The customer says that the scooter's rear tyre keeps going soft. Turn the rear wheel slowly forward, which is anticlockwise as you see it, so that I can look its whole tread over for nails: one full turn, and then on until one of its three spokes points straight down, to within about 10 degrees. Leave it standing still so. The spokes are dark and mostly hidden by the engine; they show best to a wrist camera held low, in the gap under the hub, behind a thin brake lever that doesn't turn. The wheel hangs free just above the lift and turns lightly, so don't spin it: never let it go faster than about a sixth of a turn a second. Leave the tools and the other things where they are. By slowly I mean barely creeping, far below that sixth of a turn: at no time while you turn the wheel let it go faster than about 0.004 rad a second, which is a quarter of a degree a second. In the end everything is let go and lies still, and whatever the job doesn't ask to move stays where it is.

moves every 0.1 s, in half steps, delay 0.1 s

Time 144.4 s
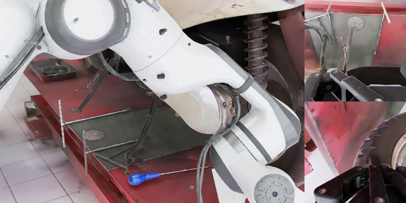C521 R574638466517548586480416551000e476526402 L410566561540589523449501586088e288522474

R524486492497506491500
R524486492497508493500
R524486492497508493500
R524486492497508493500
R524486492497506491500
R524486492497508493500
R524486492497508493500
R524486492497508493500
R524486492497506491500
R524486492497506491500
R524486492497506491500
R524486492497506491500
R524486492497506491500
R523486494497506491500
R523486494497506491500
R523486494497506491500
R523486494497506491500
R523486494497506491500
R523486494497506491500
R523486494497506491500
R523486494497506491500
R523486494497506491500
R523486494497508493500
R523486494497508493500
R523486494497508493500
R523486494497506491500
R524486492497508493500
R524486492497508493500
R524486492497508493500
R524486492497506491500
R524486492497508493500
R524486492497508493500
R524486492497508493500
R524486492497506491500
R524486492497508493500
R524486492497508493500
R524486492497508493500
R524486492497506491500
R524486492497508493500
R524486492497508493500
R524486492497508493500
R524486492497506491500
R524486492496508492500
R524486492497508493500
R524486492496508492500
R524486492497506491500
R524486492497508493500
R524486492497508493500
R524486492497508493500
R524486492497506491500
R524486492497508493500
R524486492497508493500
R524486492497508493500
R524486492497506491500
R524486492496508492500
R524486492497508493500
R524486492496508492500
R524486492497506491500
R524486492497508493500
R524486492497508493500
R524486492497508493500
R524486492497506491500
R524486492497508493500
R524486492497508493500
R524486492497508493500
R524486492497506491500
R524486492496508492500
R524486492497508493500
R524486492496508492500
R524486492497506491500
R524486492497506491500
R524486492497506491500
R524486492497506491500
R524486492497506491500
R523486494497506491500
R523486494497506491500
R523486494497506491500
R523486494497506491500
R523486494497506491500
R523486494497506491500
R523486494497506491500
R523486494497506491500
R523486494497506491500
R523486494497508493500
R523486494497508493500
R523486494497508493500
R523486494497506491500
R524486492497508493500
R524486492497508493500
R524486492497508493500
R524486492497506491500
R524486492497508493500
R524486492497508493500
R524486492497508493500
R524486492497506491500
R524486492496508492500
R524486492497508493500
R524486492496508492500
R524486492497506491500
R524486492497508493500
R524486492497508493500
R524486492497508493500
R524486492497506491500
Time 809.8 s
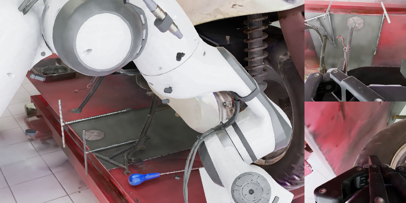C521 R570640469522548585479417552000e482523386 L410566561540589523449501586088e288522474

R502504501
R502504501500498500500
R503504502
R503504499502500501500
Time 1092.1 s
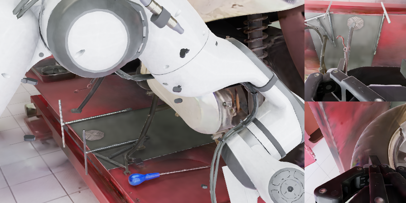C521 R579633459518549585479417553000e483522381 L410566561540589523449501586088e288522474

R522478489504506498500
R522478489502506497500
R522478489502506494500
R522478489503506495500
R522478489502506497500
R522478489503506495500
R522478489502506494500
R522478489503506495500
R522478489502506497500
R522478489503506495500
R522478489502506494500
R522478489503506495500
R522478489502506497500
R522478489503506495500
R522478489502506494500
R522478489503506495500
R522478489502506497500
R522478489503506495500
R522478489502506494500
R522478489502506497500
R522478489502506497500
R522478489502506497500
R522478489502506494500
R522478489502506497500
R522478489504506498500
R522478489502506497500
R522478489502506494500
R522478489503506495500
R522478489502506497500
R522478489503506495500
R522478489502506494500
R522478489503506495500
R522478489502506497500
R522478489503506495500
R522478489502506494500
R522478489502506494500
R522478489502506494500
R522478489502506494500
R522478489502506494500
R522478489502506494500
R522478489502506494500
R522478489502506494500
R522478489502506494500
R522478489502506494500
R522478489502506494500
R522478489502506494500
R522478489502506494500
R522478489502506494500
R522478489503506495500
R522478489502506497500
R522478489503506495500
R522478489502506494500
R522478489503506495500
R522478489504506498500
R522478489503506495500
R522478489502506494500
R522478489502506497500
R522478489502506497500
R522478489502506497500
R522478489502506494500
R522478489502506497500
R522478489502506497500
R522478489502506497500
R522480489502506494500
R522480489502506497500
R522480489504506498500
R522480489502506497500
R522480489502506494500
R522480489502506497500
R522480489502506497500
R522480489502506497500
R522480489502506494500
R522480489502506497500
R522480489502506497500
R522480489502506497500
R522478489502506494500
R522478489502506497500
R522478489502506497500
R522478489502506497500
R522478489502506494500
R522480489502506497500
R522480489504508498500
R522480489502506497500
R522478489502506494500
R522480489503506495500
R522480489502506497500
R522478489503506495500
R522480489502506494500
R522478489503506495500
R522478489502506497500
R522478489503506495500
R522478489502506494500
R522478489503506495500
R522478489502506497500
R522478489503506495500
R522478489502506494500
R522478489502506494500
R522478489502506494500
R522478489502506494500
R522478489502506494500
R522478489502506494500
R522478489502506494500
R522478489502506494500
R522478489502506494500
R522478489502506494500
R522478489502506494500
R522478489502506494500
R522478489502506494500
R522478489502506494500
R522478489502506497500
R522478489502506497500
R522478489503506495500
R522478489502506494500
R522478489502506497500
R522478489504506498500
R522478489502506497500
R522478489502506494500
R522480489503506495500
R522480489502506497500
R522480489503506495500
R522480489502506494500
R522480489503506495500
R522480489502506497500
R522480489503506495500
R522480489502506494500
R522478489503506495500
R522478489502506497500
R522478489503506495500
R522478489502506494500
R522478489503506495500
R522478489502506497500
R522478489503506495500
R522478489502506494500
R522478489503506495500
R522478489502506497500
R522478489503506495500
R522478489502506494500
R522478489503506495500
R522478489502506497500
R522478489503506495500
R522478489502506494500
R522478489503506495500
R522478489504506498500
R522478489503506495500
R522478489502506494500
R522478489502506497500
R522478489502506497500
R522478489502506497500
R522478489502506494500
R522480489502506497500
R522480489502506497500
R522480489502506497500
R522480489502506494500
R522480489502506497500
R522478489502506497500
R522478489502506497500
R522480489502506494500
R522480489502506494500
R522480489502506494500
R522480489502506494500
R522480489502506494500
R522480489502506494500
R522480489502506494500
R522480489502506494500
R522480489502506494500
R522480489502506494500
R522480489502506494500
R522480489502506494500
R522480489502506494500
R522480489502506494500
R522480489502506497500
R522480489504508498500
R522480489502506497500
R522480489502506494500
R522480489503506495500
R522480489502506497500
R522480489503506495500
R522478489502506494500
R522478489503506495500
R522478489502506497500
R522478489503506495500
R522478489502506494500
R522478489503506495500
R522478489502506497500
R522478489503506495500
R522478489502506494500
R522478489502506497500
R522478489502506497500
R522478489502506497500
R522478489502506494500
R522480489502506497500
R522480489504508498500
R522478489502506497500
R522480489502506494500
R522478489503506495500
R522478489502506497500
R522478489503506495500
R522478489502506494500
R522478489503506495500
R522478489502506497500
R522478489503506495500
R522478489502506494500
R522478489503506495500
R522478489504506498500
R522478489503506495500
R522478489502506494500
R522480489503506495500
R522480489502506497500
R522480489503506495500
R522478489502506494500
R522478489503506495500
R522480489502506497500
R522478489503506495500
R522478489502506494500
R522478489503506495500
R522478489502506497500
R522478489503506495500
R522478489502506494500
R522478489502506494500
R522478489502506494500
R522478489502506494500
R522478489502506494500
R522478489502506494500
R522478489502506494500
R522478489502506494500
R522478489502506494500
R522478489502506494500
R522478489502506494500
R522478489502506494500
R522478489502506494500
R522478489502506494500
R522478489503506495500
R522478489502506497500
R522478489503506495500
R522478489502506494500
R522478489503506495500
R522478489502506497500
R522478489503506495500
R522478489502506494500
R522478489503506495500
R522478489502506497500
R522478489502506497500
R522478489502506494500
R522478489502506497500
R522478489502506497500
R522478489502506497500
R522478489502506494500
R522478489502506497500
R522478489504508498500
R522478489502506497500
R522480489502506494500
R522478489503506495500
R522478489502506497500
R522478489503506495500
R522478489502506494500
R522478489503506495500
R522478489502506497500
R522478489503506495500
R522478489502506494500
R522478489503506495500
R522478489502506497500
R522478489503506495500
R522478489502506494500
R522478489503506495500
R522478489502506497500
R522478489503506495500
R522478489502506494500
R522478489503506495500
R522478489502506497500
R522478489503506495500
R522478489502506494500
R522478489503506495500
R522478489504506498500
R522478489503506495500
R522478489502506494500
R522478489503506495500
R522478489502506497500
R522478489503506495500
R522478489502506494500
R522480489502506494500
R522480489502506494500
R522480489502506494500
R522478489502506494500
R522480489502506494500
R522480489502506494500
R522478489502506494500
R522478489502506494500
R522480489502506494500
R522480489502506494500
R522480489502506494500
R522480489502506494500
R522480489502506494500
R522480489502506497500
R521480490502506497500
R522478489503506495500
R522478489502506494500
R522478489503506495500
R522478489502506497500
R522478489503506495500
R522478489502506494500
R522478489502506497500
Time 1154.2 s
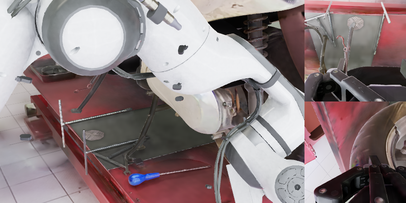C521 R580631456518549585479417553000e483521380 L410566561540589523449501586088e288522474

R521478490502506497500
R521478490504506498500
R521478490502506497500
R521478490502506494500
R521478490503506495500
R521478490502506497500
R521478490503506495500
R521478490502506494500
R521478490503506495500
R521478490502506497500
R521478490503506495500
R521478490502506494500
R521478490503506495500
R521478490502506497500
R521478490503506495500
R521478490502506494500
R522478489503506495500
R522478489502506497500
R522478489503506495500
R522478489502506494500
R522478489503506495500
R522478489502506497500
R522478489503506495500
R522478489502506494500
R521478490502506494500
R521478490502506494500
R521478490502506494500
R521478490502506494500
R521478490502506494500
R521478490502506494500
R521478490502506494500
R521478490502506494500
R521478490502506494500
R521478490502506494500
R521478490502506494500
R521478490502506494500
R521478490502506494500
R521478490503506495500
R521478490502506497500
R522478489503506495500
R522478489502506494500
R522478489503506495500
R522478489502506497500
R522478489503506495500
R522478489502506494500
R522478489503506495500
R522478489502506497500
R522478489503506495500
R522478489502506494500
R522478489502506497500
R521478490502506497500
R522478489502506497500
R521478490502506494500
R521478490502506497500
R521478490504506498500
R521478490502506497500
R521478490502506494500
R521478490503506495500
R521478490502506497500
R521478490503506495500
R521478490502506494500
R521478490503506495500
R522478489502506497500
R521478490503506495500
R521478490502506494500
R522478489503506495500
R522478489502506497500
R522478489503506495500
R521478490502506494500
R521478490503506495500
R522478489504506498500
R522478489503506495500
R521478490502506494500
R521478490503506495500
R521478490502506497500
R521478490503506495500
R521478490502506494500
R521478490503506495500
R521478490502506497500
R521478490503506495500
R521478490502506494500
R521478490503506495500
R521478490502506497500
R521478490503506495500
R521478490502506494500
R521478490502506494500
R521478490502506494500
R521478490502506494500
R521478490502506494500
R521478490502506494500
R521478490502506494500
R521478490502506494500
R521478490502506494500
R521478490502506494500
R521478490502506494500
R521478490502506494500
R521478490502506494500
R521478490502506494500
R521478490502506497500
R521478490502506497500
R522478489503506495500
R522478489502506494500
R522478489502506497500
R522478489502506497500
R522478489502506497500
R521478490502506494500
R521478490502506497500
R521478490502506497500
R521478490502506497500
R521478490502506494500
R521478490502506497500
R521478490504506498500
R521478490502506497500
R521478490502506494500
R521478490503506495500
R521478490502506497500
R521478490503506495500
R521478490502506494500
R521478490503506495500
R521478490502506497500
R521478490503506495500
R521478490502506494500
R521478490503506495500
R521478490502506497500
R521478490503506495500
R521478490502506494500
R521478490503506495500
R521478490502506497500
R522478489503506495500
R521478490502506494500
R521478490503506495500
R522478489502506497500
R522478489503506495500
R522478489502506494500
R521478490503506495500
R522478489502506497500
R522478489503506495500
R522478489502506494500
R521478490503506495500
R521478490502506497500
R521478490503506495500
R522478489502506494500
R522478489503506495500
R522478489502506497500
R522478489503506495500
R522478489502506494500
R521478490502506494500
R521478490502506494500
R521478490502506494500
R521478490502506494500
R521478490502506494500
R521478490502506494500
R521478490502506494500
R521478490502506494500
R521478490502506494500
R521478490502506494500
R521478490502506494500
R521478490502506494500
R521478490502506494500
R521478490502506497500
R521478490502506497500
R522478489502506497500
R522478489502506494500
R521478490502506497500
R521478490504506498500
R521478490502506497500
R521478490502506494500
R521478490503506495500
R521478490502506497500
R521478490503506495500
R521478490502506494500
R521478490503506495500
R521478490502506497500
R521478490503506495500
R522478489502506494500
R522478489503506495500
R521478490502506497500
R522478489503506495500
R521478490502506494500
R522478489503506495500
R522478489502506497500
R522478489503506495500
R522478489502506494500
R521478490503506495500
R522478489502506497500
R522478489503506495500
R522478489502506494500
R521478490503506495500
R521478490502506497500
R521478490503506495500
R522478489502506494500
R522478489503506495500
R522478489502506497500
R522478489503506495500
R522478489502506494500
R521478490502506497500
R521478490502506497500
R521478490502506497500
R521478490502506494500
R521478490502506497500
R521478490504506498500
R521478490502506497500
R522478489502506494500
R521478490503506495500
R521478490502506497500
R521478490503506495500
R522478489502506494500
R522478489502506494500
R522478489502506494500
R521478490502506494500
R521478490502506494500
R521478490502506494500
R521478490502506494500
R521478490502506494500
R521478490502506494500
R521478490502506494500
R521478490502506494500
R521478490502506494500
R521478490502506494500
R521478490502506494500
R521478490503506495500
R521478490502506497500
R521478490503506495500
R522478489502506494500
R522478489503506495500
R522478489502506497500
R522478489503506495500
R522478489502506494500
R521478490503506495500
R521478490502506497500
R521478490503506495500
R522478489502506494500
R522478489503506495500
R522478489502506497500
R522478489503506495500
R522478489502506494500
R521478490502506497500
R521478490502506497500
R521478490502506497500
R521478490502506494500
R521478490502506497500
R521478490502506497500
R521478490502506497500
R521478490502506494500
R521478490502506497500
R521478490504506498500
R521478490502506497500
R521478490502506494500
R521478490503506495500
R521478490502506497500
R521478490503506495500
R521478490502506494500
R521478490503506495500
R521478490502506497500
R522478489503506495500
R522478489502506494500
R522478489503506495500
R521478490502506497500
R522478489503506495500
R522478489502506494500
R522478489503506495500
R522478489502506497500
R522478489503506495500
R522478489502506494500
R521478490503506495500
R521478490502506497500
R521478490502506497500
R521478490502506494500
R521478490502506494500
R521478490502506494500
R521478490502506494500
R521478490502506494500
R521478490502506494500
R521478490502506494500
R521478490502506494500
R521478490502506494500
R521478490502506494500
R521478490502506494500
R521478490502506494500
R521478490502506494500
R521478490502506494500
R521478490502506497500
R521478490502506497500
R521478490502506497500
R521478490502506494500
R521478490502506497500
R521478490504506498500
R521478490502506497500
R521478490502506494500
R521478490503506495500
R521478490502506497500
R521478490503506495500
R521478490502506494500
R521478490503506495500
R521478490502506497500
R521478490503506495500
R521478490502506494500
R521478490503506495500
R522478489502506497500
R521478490503506495500
R521478490502506494500
R521478490503506495500
R522478489502506497500
R522478489503506495500
R522478489502506494500
R521478490503506495500
R521478490502506497500
R521478490503506495500
R521478490502506494500
R521478490503506495500
R521478490502506497500
R522478489503506495500
R522478489502506494500
R522478489503506495500
R522478489502506497500
R522478489503506495500
R522478489502506494500
R521478490502506497500
R521478490502506497500
R521478490502506497500
R521478490502506494500
R521478490502506497500
R521478490504506498500
R521478490502506497500
R521478490502506494500
R521478490503506495500
R521478490502506497500
R521478490503506495500
R521478490502506494500
R521478490502506494500
R521478490502506494500
R521478490502506494500
R521478490502506494500
R521478490502506494500
R521478490502506494500
R521478490502506494500
R521478490502506494500
R521478490502506494500
R521478490502506494500
R521478490502506494500
R521478490502506494500
R521478490502506494500
R521478490503506495500
R521478490502506497500
R521478490503506495500
R521478490502506494500
R521478490503506495500
R521478490502506497500
R521478490503506495500
R522478489502506494500
R522478489503506495500
R522478489502506497500
R522476489503506495500
R522476489502506494500
R521478490503506495500
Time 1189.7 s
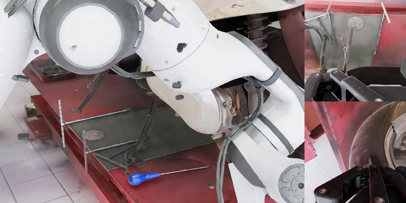C521 R581629455518550585479418553000e482520379 L410566561540589523449501586088e288522474

R521478490502506497500
R521478490502506497500
R521478490502504494500
R521478490502506497500
R521478490504506498500
R523478491502506497500
R523478491502506494500
R523478491503506495500
R521478490504506498500
R523478491503506495500
R523478491502504494500
R523478491503506495500
R523478491502506497500
R523478491503506495500
R523478491502504494500
R523478491503506495500
R523478491504506498500
R523478491503506495500
R523478491502504494500
R523478491503506495500
R523478491502506497500
R523478491503506495500
R523478491502504494500
R523478491503506495500
R523478491504506498500
R523480491503506495500
R523478491502504494500
R523480491503506495500
R523480491504506498500
R522480493503506495500
R522478493502504494500
R523480491503506495500
R523480491504506498500
R522478493503506495500
R522478493502504494500
R523478491502504494500
R522478493502504494500
R522480493502504494500
R522480493503506495500
R522480493503506495500
R522480493503506495500
R522480493503506495500
R522480493503506495500
R522480493503506495500
R522480493503506495500
R522480493503506495500
R522480493503506495500
R522480493503506495500
R522480493503506495500
R522480493504506498500
R522480493503506495500
R522480493503506495500
R522480493503506495500
R522480493504506498500
R522480493503506495500
R522480493503506495500
R522480493503506495500
R522480493504506498500
R522480493503506495500
R522480493503504495500
R522480493503506495500
R522480493504506498500
R522480493503506495500
R522480493502504494500
R522480493503506495500
R522480493504506498500
R522480493503506495500
R522480493502504494500
R522480493503506495500
R522480493504506498500
R522480493503506495500
R522478493502504494500
R522480493503506495500
R522480493504506498500
R522478493503506495500
R522478493502504494500
R523478491503506495500
R522478493502506497500
R522478493503506495500
R522478493502504494500
R523478491503506495500
R523478491504506498500
R522478493503506495500
R523478491502504494500
R523478491503506495500
R522478493502506497500
R522480493503506495500
R522478493502504494500
R522478493503506495500
R522480493504506498500
R522478493503506495500
R522478493502504494500
R522478493503506495500
R523478491502506497500
R522478493503506495500
R522478493502504494500
R522478493502504494500
R522478493502504494500
R522480493502504494500
R522480493503504495500
R522480493503504495500
R522480493503504495500
R522480493503504495500
R522480493503504495500
R522480493503504495500
R522480493503504495500
R522480493503504495500
R522480493503504495500
R522480493503504495500
R522480493503506495500
R522480493504506498500
R522480493503506495500
R522480493503504495500
R522480493503506495500
R522480493504506498500
R522480493503506495500
R522480493503504495500
R522480493503506495500
R522480493504506498500
R522480493503506495500
R522480493502504494500
R522480493503506495500
R522480493504506498500
R522480493503506495500
R522480493503504492500
R522480493503506495500
R522480493504506498500
R522478493503506495500
R522478493503504492500
R522478493503506495500
R522478493505506496500
R522478493503506495500
R522478493503504492500
R522478493503506495500
R522478493503506495500
R523478491503506495500
R523478491503504492500
R523478491503506495500
R523478491505506496500
R523478491503506495500
R523478491503504492500
R522478493503506495500
R522478493502506497500
R522478493503506495500
R522478493503504492500
R523478491503506495500
R523478491502506497500
R523478491503506495500
R523478491503504492500
R523478491503506495500
R523478491502506497500
R523478491503506495500
R523478491503504492500
R523478491503506495500
R523478491502506497500
R523478491503506495500
R523478491503504492500
R523478491503504492500
R523478491503504492500
R523478491503504492500
R523478491503504492500
R523478491503504492500
R523478491503504492500
R523478491503504492500
R523478491503504492500
R523478491503504492500
R523478491503504492500
R523478491503504492500
R523478491503504492500
R523478491503504492500
R523478491503506495500
R523478491502506497500
R523478491503506495500
R523478491503504492500
R523478491503506495500
R523478491502506497500
R523478491503506495500
R523478491503504492500
R523478491503506495500
R523478491502506497500
R523478491503506495500
R523478491503504492500
R523478491503506495500
R523478491502506497500
R523478491503506495500
R523478491503504492500
R523478491503506495500
R523478491502506497500
R521478490503506495500
R523478491503504492500
R523478491503506495500
R523478491502506497500
R523478491503506495500
R521478490503504492500
R523478491503506495500
R521478490502506497500
R521478490503506495500
R523478491503504492500
R523478491503506495500
R523478491504506498500
R521478490503506495500
R521478490503504492500
R521478490503506495500
R521478490502506497500
R521478490503506495500
R521478490503504492500
R521478490503506495500
R523478491502506497500
R521478490503506495500
R521478490503504492500
R521478490503506495500
R521478490502506497500
R521478490503506495500
R521476490503504492500
R521476490503506495500
R521478490502506497500
R521478490503506495500
R523478491503504492500
R521478490503504492500
R521478490503504492500
R521478490503504492500
R521478490503504492500
R523478491503504492500
R521478490502504494500
R521478490503504492500
R523478491502504494500
R523478491502504494500
R523478491502504494500
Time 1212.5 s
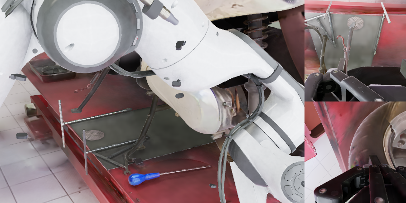C521 R582628454518550585480418553000e482520379 L410566561540589523449501586088e288522474

R522478493503504495500
R522480493503506495500
R522480493503506495500
R522480493503506495500
R522480493503506495500
R522480493503506495500
R522480493503506495500
R522480493503506495500
R522480493503506495500
R522480493503506495500
R522480493504506498500
R522480493503506495500
R522480493503506495500
R522480493503506495500
R522480493504506498500
R522480493503506495500
R522480493503506495500
R522480493503506495500
R522480493504506498500
R522480493503506495500
R522480493503506495500
R522480493503506495500
R522480493504506498500
R522480493503506495500
R522480493503504495500
R522478493503506495500
R522478493504506498500
R522478493503506495500
R522478493504504493500
R522478493503506495500
R522478493504506498500
R522478493503506495500
R522478493503504492500
R522478493503506495500
R522478493505506496500
R522478493503506495500
R522478493503504492500
R522478493503506495500
R522478493505506496500
R522478493503506495500
R522478493503504492500
R522478493503506495500
R522478493505506496500
R522478493503506495500
R522478493503504492500
R522478493503506495500
R522478493505506496500
R522478493503506495500
R522478493503504492500
R522478493503506495500
R522478493505506496500
R522478493503506495500
R523478491503504492500
R523478491503506495500
R523478491504506498500
R523478491503506495500
R523478491503504492500
R523478491503504492500
R523478491503504492500
R523478491503504492500
R523478491503504492500
R523478491503504492500
R523478491503504492500
R523478491503504492500
R523478491503504492500
R523478491503504492500
R523478491503504492500
R523478491503504492500
R523478491503504492500
R523478491503504492500
R523478491503506495500
R523478491503506495500
R523478491503506495500
R523478491503504492500
R523478491503506495500
R523478491503506495500
R523478491503506495500
R523478491503504492500
R523478491503506495500
R523478491503506495500
R523478491503506495500
R523478491503504492500
R523478491503506495500
R523478491503506495500
R523478491503506495500
R523478491503504492500
R523478491503506495500
R523478491503506495500
R523478491503506495500
R523478491503504492500
R523478491503506495500
R523478491503506495500
R523478491503506495500
R523478491503504492500
R523476491503506495500
R521476490503506495500
R523476491503506495500
R521476490503504492500
R521476490503506495500
R521476490503506495500
R523476491503506495500
R523478491503504492500
R523478491503506495500
R523478491503506495500
R523478491503506495500
R523478491503504492500
R523476491503506495500
R523476491503506495500
R523476491503506495500
R521476490503504492500
R523476491503506495500
R523476491503506495500
R523476491503506495500
R523476491503504492500
R523476491503506495500
R523476491502506497500
R523476491503506495500
R523476491503504492500
R523478491503504492500
R523478491503504492500
R523478491503504492500
R523478491503504492500
R523478491503504492500
R523478491503504492500
R523478491503504492500
R523478491503504492500
R523478491503504492500
R523478491503504492500
R523478491503504492500
R523478491503504492500
R523478491503504492500
R523478491503506495500
R523478491504506498500
R523478491503506495500
R523478491503504492500
R523478491503506495500
R523478491503506495500
R523478491503506495500
R523478491503504492500
R523478491503506495500
R523478491503506495500
R523478491503506495500
R523476491503504492500
R523476491503506495500
R523476491503506495500
R523476491503506495500
R523478491503504492500
R523476491503506495500
R523476491502506497500
R523476491503506495500
R523476491503504492500
R523478491503506495500
R523478491504506498500
R523478491503506495500
R523478491503504492500
R523478491503506495500
R523478491503506495500
R523478491503506495500
R523478491503504492500
R523476491503506495500
R523476491503506495500
R523476491503506495500
R523476491503504492500
R523476491503506495500
R523476491503506495500
R523476491503506495500
R523476491503504492500
R523476491503506495500
R523476491503506495500
R523476491503506495500
R523476491503504492500
R523476491503506495500
R523476491503506495500
R523476491503506495500
R523476491503504492500
R523476491503506495500
R523476491504506498500
R523476491503506495500
R523476491503504492500
R523478491503504492500
R523478491503504492500
R523478491503504492500
R523478491503504492500
R523478491503504492500
R523478491503504492500
R523478491503504492500
R523478491503504492500
R523478491503504492500
R523478491503504492500
R523478491503504492500
R523478491503504492500
R523478491503504492500
R523478491503506495500
R523478491503506495500
R523478491503506495500
R523478491503504492500
R523478491503506495500
R523478491503506495500
R523478491503506495500
R523476491503504492500
R523476491503506495500
R523476491503506495500
R523476491503506495500
R523476491503504492500
R523476491503506495500
R523476491503506495500
R523476491503506495500
R523476491503504492500
R523476491503506495500
R523476491503506495500
R523476491503506495500
R523476491503504492500
R523476491503506495500
R523476491502506497500
R523476491503506495500
R523476491503504492500
R523478491503506495500
R523478491504506498500
R523478491503506495500
R523478491503504492500
R523478491503506495500
R523478491503506495500
R523478491503506495500
R523478491503504492500
R523476491503506495500
R523476491503506495500
R523476491503506495500
R523476491503504492500
R523476491503506495500
R523476491503506495500
R523476491503506495500
R523476491503504492500
R523476491503506495500
R523476491503506495500
R523476491503506495500
R523476491503504492500
R523476491503506495500
R523476491503506495500
R523476491503506495500
R523476491503504492500
R523476491503504492500
R523476491503504492500
R523476491503504492500
R523478491503504492500
R522478493503504492500
R522478493504504493500
R522478493504504493500
R522478493504504493500
R522478493502504494500
R522478493502504494500
R522478493502504494500
R522478493502504494500
R522480493503504495500
R522480493503506495500
R521480495503506495500
R521480495503506495500
R522480493503506495500
R522480493503506495500
R521480495503506495500
R521480495503506495500
R522480493504506498500
R522480493503506495500
R522480493503506495500
R522480493503506495500
R522480493504506498500
R522480493503506495500
R522480493503504495500
R522480493503506495500
R522480493504506498500
R522480493503506495500
R522480493503504495500
R522480493503506495500
R522478493504506498500
R522478493503506495500
R522478493503504495500
R522478493503506495500
R522478493504506498500
R522478493503506495500
R522478493503504492500
R522478493503506495500
R522478493505506496500
R522478493503506495500
R522478493503504492500
R522478493503506495500
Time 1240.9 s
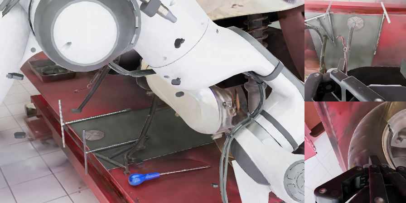C521 R582626453518550585480418553000e482519378 L410566561540589523449501586088e288522474

R522478493505506496500
R522478493503506495500
R522478493503504492500
R522478493503506495500
R522478493505506496500
R522478493503506495500
R522478493503504492500
R522478493503506495500
R522478493505506496500
R522478493503506495500
R522478493503504492500
R522478493503506495500
R522478493505506496500
R522478493503506495500
R522478493503504492500
R522478493503506495500
R522478493504506498500
R522478493503506495500
R522478493503504492500
R522478493503506495500
R522478493503506495500
R522478493503506495500
R522478493503504492500
R522478493503504492500
R522478493503504492500
R522478493503504492500
R522478493503504492500
R522478493503504492500
R522478493503504492500
R522478493503504492500
R522478493503504492500
R522478493503504492500
R522478493503504492500
R522478493503504492500
R522478493503504492500
R522478493503504492500
R522478493503506495500
R522478493503506495500
R522478493503506495500
R522478493503504492500
R522478493503506495500
R522478493503506495500
R522478493503506495500
R522478493503504492500
R522478493503506495500
R522476493503506495500
R522478493503506495500
R522478493503504492500
R523476491503506495500
R523476491503506495500
R523476491503506495500
R523476491503504492500
R523476491503506495500
R523476491503506495500
R522476493503506495500
R522476493503504492500
R523476491503506495500
R523476491503506495500
R523476491503506495500
R523476491503504492500
R523476491503506495500
R523476491503506495500
R523476491503506495500
R523476491503504492500
R523476491503506495500
R523476491503506495500
R523476491503506495500
R523476491503504492500
R523476491503506495500
R523476491505506496500
R523476491503506495500
R522476493503504492500
R522478493503506495500
R522478493502506497500
R522478493503506495500
R522478493502504494500
R522478493503506495500
R522478493502506497500
R522478493503506495500
R522478493502504494500
R522478493503506495500
R522478493502506497500
R522478493503506495500
R522478493502504494500
R522478493502504494500
R522478493502504494500
R522478493502504494500
R522478493503504495500
R522478493503506495500
R522478493503506495500
R522478493503506495500
R522478493503506495500
R522478493503506495500
R522478493503506495500
R522478493503506495500
R522478493503506495500
R522478493503506495500
R522478493503506495500
R522478493504506498500
R522478493503506495500
R522478493503504495500
R522478493503506495500
R522478493504506498500
R522478493503506495500
R522478493503504495500
R522478493503506495500
R522478493504506498500
R522478493503506495500
R522478493503504492500
R522478493503506495500
R522478493505506496500
R522478493503506495500
R522478493503504492500
R522478493503506495500
R522478493504506498500
R522478493503506495500
R522478493503504492500
R522478493503506495500
R522478493505506496500
R522478493503506495500
R522478493503504492500
R522478493503506495500
R522478493503506495500
R522478493503506495500
R522478493503504492500
R522478493503506495500
R522478493503506495500
R522478493503506495500
R522478493503504492500
R522478493503506495500
R522478493503506495500
R522478493503506495500
R522476493503504492500
R522478493503506495500
R522478493503506495500
R522476493503506495500
R522476493503504492500
R522476493503506495500
R522476493503506495500
R522476493503506495500
R522476493503504492500
R522476493503506495500
R522476493503506495500
R522476493503506495500
R522476493503504492500
R522476493503504492500
R522476493503504492500
R522476493503504492500
R522476493503504492500
R522476493503504492500
R522476493503504492500
R522476493503504492500
R522476493503504492500
R522476493503504492500
R522476493503504492500
R522476493503504492500
R522478493503504492500
R522478493503504492500
R522476493503506495500
R522476493505506496500
R522476493503506495500
R522476493503504492500
R522478493503506495500
R522476493504506498500
R522476493503506495500
R522476493503504492500
R522476493503506495500
R522476493503506495500
R522476493503506495500
R522476493503504492500
R522476493503506495500
R522476493503506495500
R522476493503506495500
R522476493503504492500
R522476493503506495500
R522476493503506495500
R522476493503506495500
R522476493503504492500
R522476493503506495500
R522476493503506495500
R522476493503506495500
R522476493503504492500
R522476493503506495500
R523476491503506495500
R522476493503506495500
R522476493503504492500
R523476491503506495500
R523476491503506495500
R523476491503506495500
R523476491503504492500
R523476491503506495500
R523476491503506495500
R522476493503506495500
R522476493503504492500
R523476491503506495500
R523476491505506496500
R523476491503506495500
R522476493503504492500
R522476493503506495500
R522476493502506497500
R522476493503506495500
R522476493503504492500
R522476493503506495500
R522476493502506497500
R522476493503506495500
R522476493503504492500
R522476493503504492500
R522476493503504492500
R522476493503504492500
R522476493503504492500
R522476493503504492500
R522476493503504492500
R522476493503504492500
R522476493503504492500
R522476493503504492500
R522478493503504492500
R522478493503504492500
R522478493502504494500
R522478493503504492500
R522478493503506495500
R522478493504506498500
R522478493503506495500
R522478493503504492500
R522478493503506495500
R522478493504506498500
R522478493503506495500
R522478493503504492500
R522478493503506495500
R522476493503506495500
R522476493503506495500
R522476493503504492500
R522476493503506495500
R522476493503506495500
R522476493503506495500
R522476493503504492500
R522476493503506495500
R522476493503506495500
R522476493503506495500
R522476493503504492500
R522476493503506495500
R522476493503506495500
R522476493503506495500
R522476493503504492500
R522476493503506495500
R522476493503506495500
R522476493503506495500
R522476493503504492500
R522476493503506495500
R522476493503506495500
R522476493503506495500
R522476493503504492500
R522476493503506495500
R522476493503506495500
R522476493503506495500
R522476493503504492500
R522476493503506495500
R522476493503506495500
R522476493503506495500
R522476493503504492500
R522476493503506495500
R522476493503506495500
R522476493503506495500
R522476493503504492500
R523476491503506495500
R522476493503506495500
R522476493503506495500
R522476493503504492500
R522476493503504492500
R522476493503504492500
R522476493503504492500
R522476493503504492500
R522476493503504492500
R522476493503504492500
R522476493503504492500
R522476493503504492500
R522476493503504492500
R522476493503504492500
R522476493503504492500
R522476493503504492500
R522476493503504492500
R522476493503506495500
R522476493504506498500
R522476493503506495500
R522476493503504492500
R522476493503506495500
R522476493503506495500
R522476493503506495500
R522476493503504492500
R522476493503506495500
R522476493503506495500
R522476493503506495500
R522476493503504492500
R522476493503506495500
R522476493503506495500
R522476493503506495500
R522476493503504492500
R522476493503506495500
R522476493503506495500
R522476493503506495500
R522476493503504492500
R522476493503506495500
R523474491503506495500
R522474493503506495500
R522476493503504492500
R522476493503506495500
R522476493505506496500
R522474493503506495500
R522474493503504492500
R522476493503506495500
R522476493505506496500
R522476493503506495500
R522476493503504492500
R522476493503506495500
R522476493504506498500
R522476493503506495500
R522476493503504492500
R522476493503506495500
R522476493503506495500
R522476493503506495500
R522476493503504492500
R522476493503506495500
R522476493503506495500
R522476493503506495500
R522476493503504492500
R522476493503506495500
R522476493503506495500
R522474493503506495500
R523474491503504492500
R523474491503504492500
R522476493503504492500
R522476493503504492500
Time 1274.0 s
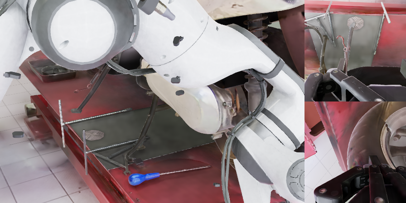C521 R583625452518550585479418553000e481519378 L410566561540589523449501586088e288522474

R522476493504504493500
R522476493504504493500
R522476493504504493500
R522476493502504494500
R521478495502504494500
R521478495502504494500
R521478495502504494500
R521480495503506495500
R521480495503506495500
R521480495503506495500
R521480495503506495500
R521480495503506495500
R521480495503506495500
R521480495503506495500
R521480495503506495500
R521480495504506498500
R521480495503506495500
R521480495503506495500
R521480495503506495500
R521478495504506498500
R521478495503506495500
R521478495503504495500
R521478495503506495500
R521478495504506498500
R521478495503506495500
R521478495502504494500
R521478495503506495500
R521478495504506498500
R521478495503506495500
R521478495502504494500
R521478495503506495500
R521478495504506498500
R521478495503506495500
R521478495503504492500
R521478495503506495500
R521478495503506495500
R521478495503506495500
R521478495503504492500
R521478495503506495500
R521478495503506495500
R521478495503506495500
R521478495503504492500
R521478495503506495500
R521478495503506495500
R521478495503506495500
R521478495503504492500
R521478495503506495500
R521478495503506495500
R521478495503506495500
R521478495503504492500
R521478495503506495500
R521478495503506495500
R521478495503506495500
R521478495503504492500
R521478495503506495500
R521478495503506495500
R521478495503506495500
R521478495503504492500
R522478493503506495500
R522478493503506495500
R522478493503506495500
R522478493503504492500
R522478493503504492500
R522478493503504492500
R521478495503504492500
R522478493503504492500
R522478493503504492500
R521478495503504492500
R522478493503504492500
R522478493503504492500
R522478493503504492500
R521478495503504492500
R522478493503504492500
R522478493503504492500
R522478493503504492500
R522478493503506495500
R522476493503506495500
R522476493503506495500
R522476493503504492500
R522476493503506495500
R522476493503506495500
R522476493503506495500
R522476493503504492500
R522476493503506495500
R522476493503506495500
R522476493503506495500
R522476493503504492500
R522476493503506495500
R522476493503506495500
R522476493503506495500
R522476493503504492500
R522476493503506495500
R522476493503506495500
R522476493503506495500
R522476493503504492500
R522476493503506495500
R522476493503506495500
R522476493503506495500
R522476493503504492500
R522476493503506495500
R522476493503506495500
R522476493503506495500
R522476493503504492500
R522476493503506495500
R522476493503506495500
R522476493503506495500
R522476493503504492500
R522476493503506495500
R522476493503506495500
R522476493503506495500
R522476493503504492500
R522476493503506495500
R522476493503506495500
R522476493503506495500
R522476493503504492500
R522476493503506495500
R522474493503506495500
R522474493503506495500
R522474493503504492500
R522474493503506495500
R522476493504506498500
R522476493503506495500
R522476493503504492500
R522476493503504492500
R522476493503504492500
R522476493503504492500
R522476493503504492500
R522476493503504492500
R522476493503504492500
R522476493503504492500
R522476493503504492500
R522476493503504492500
R522476493503504492500
R522476493503504492500
R522476493503504492500
R522476493503504492500
R522476493503506495500
R521476495504506498500
R522476493503506495500
R522476493503504492500
R522476493503506495500
R522476493505506496500
R522476493503506495500
R522476493503504492500
R521476495503506495500
R522476493505506496500
R522476493503506495500
R522476493503504492500
R521476495503506495500
R521476495503506495500
R522476493503506495500
R522476493503504492500
R522476493503506495500
R522476493503506495500
R522476493503506495500
R522476493503504492500
R522476493503506495500
R522476493503506495500
R522476493503506495500
R522476493503504492500
R522476493503506495500
R522476493503506495500
R522476493503506495500
R522476493503504492500
R522476493503506495500
R522476493503506495500
R522476493503506495500
R522476493503504492500
R522476493503506495500
R522476493503506495500
R522476493503506495500
R522476493503504492500
R522476493503506495500
R522476493503506495500
R522476493503506495500
R522476493503504492500
R522476493503506495500
R522476493503506495500
R522476493503506495500
R522476493503504492500
R522476493503506495500
R522474493503506495500
R522474493503506495500
R522476493503504492500
R522476493503504492500
R522476493503504492500
R522476493503504492500
R522476493503504492500
R522476493503504492500
R522476493503504492500
R522476493503504492500
R522476493503504492500
R522476493504504493500
R522476493504504493500
R522476493504504493500
R521476495502504494500
R521478495502504494500
R521478495502504494500
R521478495502504494500
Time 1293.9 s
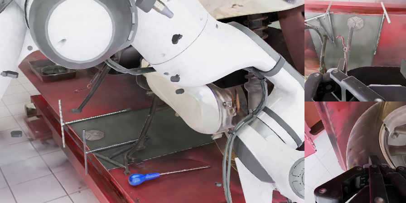C521 R583624451518550585480418553000e481518377 L410566561540589523449501586088e288522474

R521478495503504495500
R521480495503504495500
R519480496503506495500
R519480496503506495500
R521480495503506495500
R521480495503506495500
R521480495503506495500
R521480495503506495500
R521478495504506498500
R521478495503506495500
R521478495503504495500
R521478495503506495500
R521478495504506498500
R521478495503506495500
R521478495503504495500
R521478495503506495500
R521478495504506498500
R521478495503506495500
R521478495502504494500
R521478495503506495500
R521478495504506498500
R521478495503506495500
R521478495503504492500
R521478495503506495500
R521478495502506497500
R521478495503506495500
R521478495503504492500
R521478495503506495500
R521478495502506497500
R521478495503506495500
R521478495503504492500
R521478495503506495500
R521478495502506497500
R521478495503506495500
R521478495503504492500
R521478495503506495500
R521478495502506497500
R521478495503506495500
R521478495503504492500
R521478495503506495500
R521478495502506497500
R521478495503506495500
R521478495503504492500
R521478495503506495500
R521478495502506497500
R521478495503506495500
R521478495503504492500
R521478495503506495500
R521478495502506497500
R521478495503506495500
R521476495503504492500
R521476495503506495500
R521476495502506497500
R521476495503506495500
R521476495503504492500
R521476495503504492500
R521476495503504492500
R521476495503504492500
R521476495503504492500
R521476495503504492500
R521476495503504492500
R521476495503504492500
R521476495503504492500
R521476495503504492500
R521476495503504492500
R521476495503504492500
R521476495503504492500
R521476495503504492500
R521476495503506495500
R521476495502506497500
R521476495503506495500
R521476495503504492500
R521476495503506495500
R521476495503506495500
R521476495503506495500
R521476495503504492500
R521476495503506495500
R521476495503506495500
R521476495503506495500
R521476495503504492500
R521476495503506495500
R521476495503506495500
R521476495503506495500
R521476495503504492500
R521476495503506495500
R521476495503506495500
R521476495503506495500
R521476495503504492500
R521476495503506495500
R521476495503506495500
R522476493503506495500
R522476493503504492500
R521476495503506495500
R522476493503506495500
R522476493503506495500
R521476495503504492500
R522476493503506495500
R522476493503506495500
R522476493503506495500
R522476493503504492500
R522476493503506495500
R522476493503506495500
R522476493503506495500
R522476493503504492500
R522476493503506495500
R522474493502506497500
R522474493503506495500
R522476493503504492500
R521476495503506495500
R521476495504506498500
R521476495503506495500
R521476495503504492500
R521476495503506495500
R521476495503506495500
R521476495503506495500
R521476495503504492500
R521476495503504492500
R521476495503504492500
R521476495503504492500
R521476495503504492500
R521476495503504492500
R521476495503504492500
R521476495503504492500
R521476495503504492500
R521476495503504492500
R521476495503504492500
R521476495503504492500
R521476495503504492500
R522476493503504492500
R521476495503506495500
R521476495503506495500
R521476495503506495500
R522476493503504492500
R522476493503506495500
R521476495503506495500
R521476495503506495500
R521476495503504492500
R522476493503506495500
R522476493503506495500
R522476493503506495500
R522476493503504492500
R522476493503506495500
R522474493505506496500
R522474493503506495500
R522474493503504492500
R521476495503506495500
R521476495502506497500
R521476495503506495500
R521476495503504492500
R521476495503506495500
R521476495504506498500
R521476495503506495500
R521476495503504492500
R521476495503506495500
R521476495503506495500
R521476495503506495500
R521476495503504492500
R521476495503506495500
R521476495503506495500
R521476495503506495500
R521476495503504492500
R521476495503506495500
R521476495503506495500
R521476495503506495500
R522476493503504492500
R522476493503506495500
R521476495503506495500
R521476495503506495500
R521476495503504492500
R522476493503506495500
R522474493503506495500
R522474493503506495500
R522474493503504492500
R521474495503506495500
R521476495503506495500
R521476495503506495500
R521476495503504492500
R521476495503504492500
R521476495503504492500
R521476495503504492500
R521476495503504492500
R521476495503504492500
R521476495503504492500
R521476495503504492500
R521476495503504492500
R521476495503504492500
R521476495503504492500
R521476495503504492500
R521476495503504492500
R521476495503504492500
R521476495503506495500
R521476495505506496500
R521476495503506495500
R521476495503504492500
R521476495503506495500
R521476495505506496500
R521476495503506495500
R521476495503504492500
R521476495503506495500
R521474495505506496500
R521474495503506495500
R521474495503504492500
R521474495503506495500
R521474495504506498500
R521476495503506495500
R521476495503504492500
R521476495503506495500
R521476495503506495500
R521474495503506495500
R521474495503504492500
R521474495503506495500
R521474495503506495500
R521476495503506495500
R521476495503504492500
R521476495503506495500
R521474495503506495500
R521474495503506495500
R521474495503504492500
R521474495503506495500
R521474495503506495500
R521476495503506495500
R521474495503504492500
R521474495503506495500
R521474495503506495500
R521476495503506495500
R521476495503504492500
R521474495503506495500
R521474495505506496500
R521474495503506495500
R521474495503504492500
R521474495503506495500
R521474495505506496500
R521476495503506495500
R521476495503504492500
R521476495503506495500
R521476495504506498500
R521476495503506495500
R521476495503504492500
R521476495503504492500
R521476495503504492500
R521476495503504492500
R521476495503504492500
R521476495503504492500
R521476495503504492500
R521476495503504492500
R521476495503504492500
R521476495503504492500
R521476495503504492500
R521476495503504492500
R521476495503504492500
R521476495503504492500
R521476495503506495500
R521476495503506495500
R521474495503506495500
R521474495503504492500
R521474495503506495500
R521474495503506495500
R521476495503506495500
R521476495503504492500
R521476495503506495500
R521474495503506495500
R521474495503506495500
R521474495503504492500
R521474495503506495500
R521474495503506495500
R521476495503506495500
R521476495503504492500
R521476495503506495500
R521474495505506496500
R521474495503506495500
R521474495503504492500
R521474495503506495500
R521476495505506496500
R521476495503506495500
R521476495503504492500
R521476495503506495500
R521476495505506496500
R521474495503506495500
R521474495503504492500
R521474495503506495500
R521476495504506498500
R521476495503506495500
R521476495503504492500
R521476495503504495500
R521476495503506495500
R521476495503504495500
R521476495503504492500
R521476495503506495500
R521476495505506496500
R521476495503506495500
R521476495503504492500
R521476495503506495500
R521474495505506496500
R521474495503506495500
R521474495503504492500
R521476495503506495500
R521476495505506496500
R521476495503506495500
